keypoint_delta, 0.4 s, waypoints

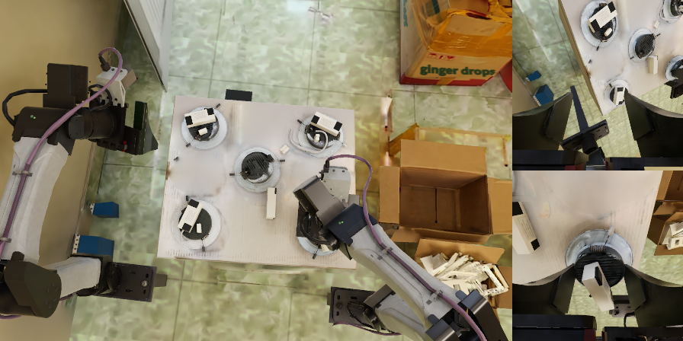R 156 984 123, 4 95 31, 100 -2 -9, 76. L -247 850 291, 46 82 34, 87 -35 -34, 85. Camera 1037, 0 97 25, 100 0 0

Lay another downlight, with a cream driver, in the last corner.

R501506500540495507456498512 L500500500504498498496502502
